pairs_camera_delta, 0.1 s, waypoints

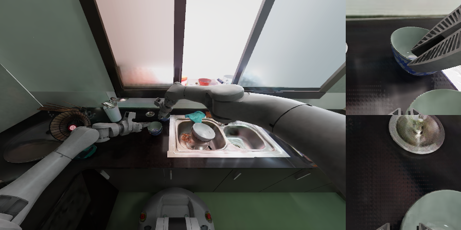R -111 21 859, -32 39 86, 55 -66 51, 21. L -191 68 765, 46 -4 89, 88 9 -46, 4. Base. Camera 615, 0 -78 -62

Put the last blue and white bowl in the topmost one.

R: position x=+0 y=+2 z=+2 rotation rx=+0.1 ry=+0.2 rz=+0.1 grip=+1 | L: position x=+1 y=+4 z=+2 rotation rx=-0.3 ry=+0.3 rz=+0.1 grip=-4 | base forward=-1 left=+0 turn_left=+0.0
